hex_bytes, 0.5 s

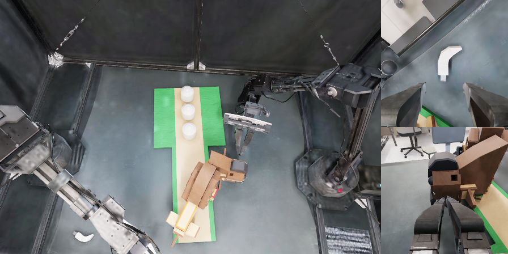R 165 762 286, -25 25 -93, -97 0 26, 0. L -123 815 18, 1 100 1, -73 0 69, 47. Camera 867, 1 90 44, 100 -1 0

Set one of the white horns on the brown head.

800800800800800800FFF8008008EE8087FF800425
